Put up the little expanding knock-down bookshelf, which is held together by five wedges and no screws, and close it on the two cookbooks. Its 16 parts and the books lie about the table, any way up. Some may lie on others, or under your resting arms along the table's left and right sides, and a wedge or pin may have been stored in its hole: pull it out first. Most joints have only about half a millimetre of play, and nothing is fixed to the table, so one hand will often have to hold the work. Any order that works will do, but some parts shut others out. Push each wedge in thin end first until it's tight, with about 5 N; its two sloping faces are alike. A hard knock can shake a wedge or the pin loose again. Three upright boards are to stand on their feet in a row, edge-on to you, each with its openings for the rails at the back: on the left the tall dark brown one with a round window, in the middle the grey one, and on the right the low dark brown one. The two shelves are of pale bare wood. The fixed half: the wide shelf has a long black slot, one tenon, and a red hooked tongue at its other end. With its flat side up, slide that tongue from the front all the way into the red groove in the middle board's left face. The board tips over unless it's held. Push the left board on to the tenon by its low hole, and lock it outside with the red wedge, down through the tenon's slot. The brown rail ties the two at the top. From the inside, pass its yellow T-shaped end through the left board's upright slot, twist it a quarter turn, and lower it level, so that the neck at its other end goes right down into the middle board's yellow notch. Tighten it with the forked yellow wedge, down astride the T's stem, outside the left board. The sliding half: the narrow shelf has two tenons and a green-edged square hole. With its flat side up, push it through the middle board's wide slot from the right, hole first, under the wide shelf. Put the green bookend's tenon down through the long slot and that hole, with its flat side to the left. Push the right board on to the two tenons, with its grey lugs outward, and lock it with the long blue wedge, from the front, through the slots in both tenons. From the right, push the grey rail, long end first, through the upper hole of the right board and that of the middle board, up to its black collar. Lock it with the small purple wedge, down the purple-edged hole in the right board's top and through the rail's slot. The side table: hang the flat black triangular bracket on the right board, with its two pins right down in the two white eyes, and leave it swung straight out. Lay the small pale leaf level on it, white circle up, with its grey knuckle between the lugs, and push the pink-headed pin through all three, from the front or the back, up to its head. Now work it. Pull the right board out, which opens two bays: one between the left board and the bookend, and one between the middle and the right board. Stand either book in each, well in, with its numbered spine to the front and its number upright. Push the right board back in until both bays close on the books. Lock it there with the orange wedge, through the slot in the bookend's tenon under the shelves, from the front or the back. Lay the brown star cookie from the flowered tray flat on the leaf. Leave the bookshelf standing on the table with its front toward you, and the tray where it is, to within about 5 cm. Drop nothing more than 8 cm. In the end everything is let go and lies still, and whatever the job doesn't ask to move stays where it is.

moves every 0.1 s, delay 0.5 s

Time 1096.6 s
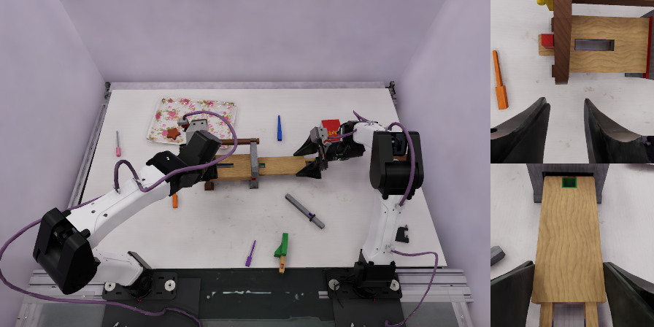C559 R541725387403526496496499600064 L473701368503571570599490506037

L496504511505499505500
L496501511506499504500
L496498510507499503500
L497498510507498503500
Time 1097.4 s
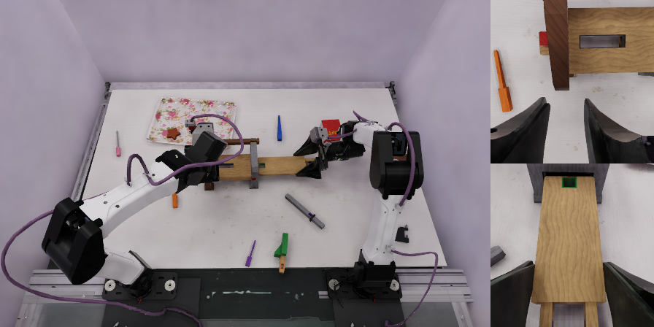C559 R541725387403526496496499600064 L473706369500575567600497504037

L499499504
L500498502
hold
hold
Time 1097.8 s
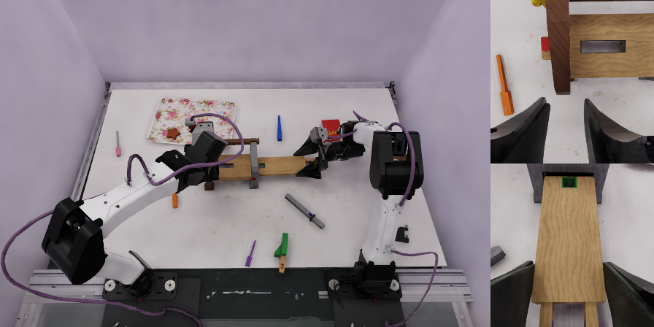C559 R541725387403526496496499600064 L472706370498573569600498504037

hold
hold
R498501499 L503506506501501499494
R496501499 L505511513502502498494
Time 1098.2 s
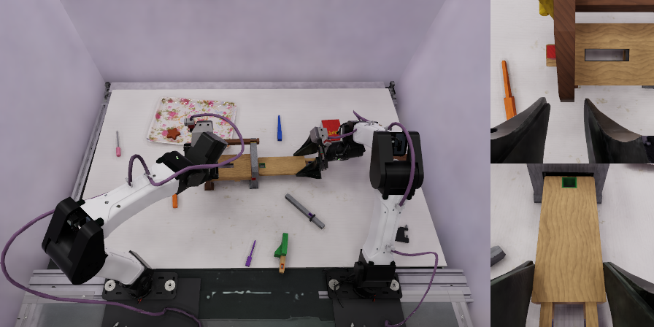C559 R541725387403526496496499600064 L472706372496570571600500506037

R496501498 L506511513502502498495
R496501498 L503514512
R496500499 L502512511
R496498500 L500512510
R496498499 L500512508499501498500
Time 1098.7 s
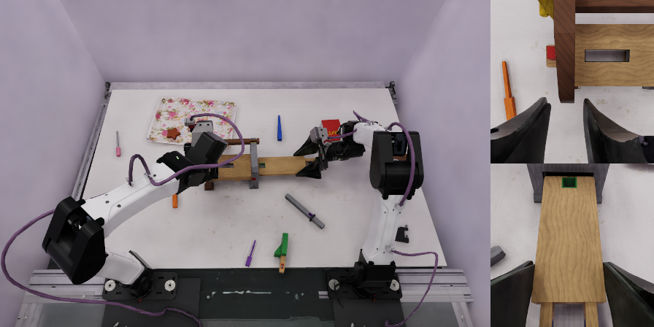C559 R541725387403526496496499600064 L472706373496570572600500506033

R496498499 L500511505
R497498499 L500509504498501498500
R498497500 L500510503
R498496500 L500510504
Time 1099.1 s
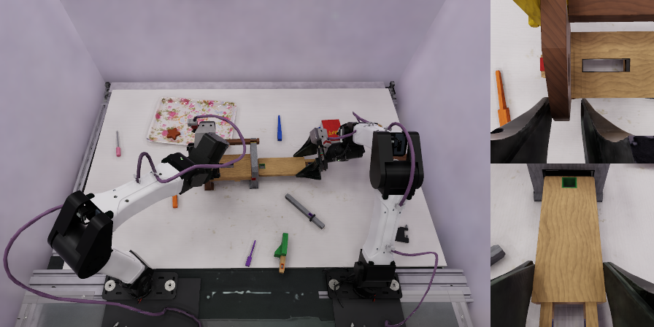C559 R541726386403526497496500600064 L472711376496568573600500505031

R499496500 L500510503498501499500
R499495500 L500508502
R500495501 L501505501
R500496501 L500503501
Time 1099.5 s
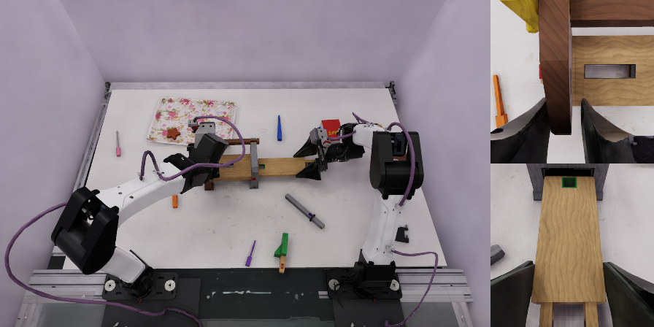C559 R541726386403526497497501600064 L472713377496569572600500505031

R500498500 L500503500
L500503500
L500503500
L500502500
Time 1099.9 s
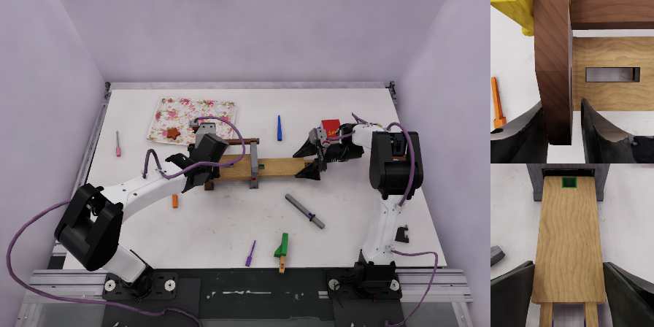C559 R541726386403526497497500600064 L472715378495569572600501505031

hold
hold
hold
L500500499500500500495
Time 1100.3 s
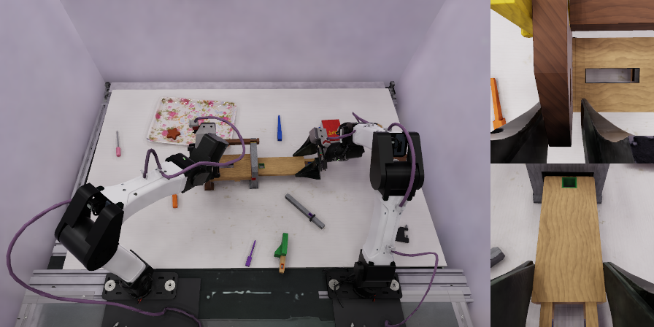C559 R541725386403526497497499600064 L472715379496570572600501505031

L500500500500500500495
L500500500500500500495
L500500500500500500495
L500500500500500500495
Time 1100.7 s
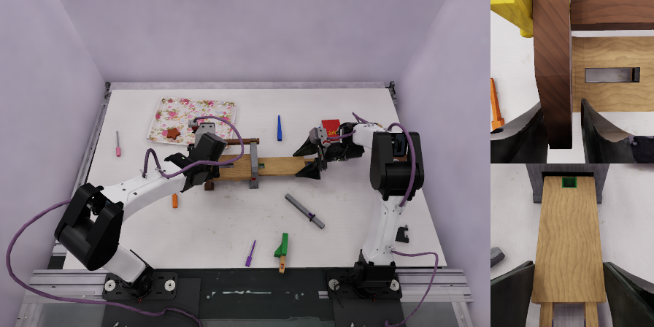C559 R541725386403526497497499600064 L472716378497570571600500505031

L500500500500500500495
L500500500500500500495
L500500500500500500495
L500500500500500500495
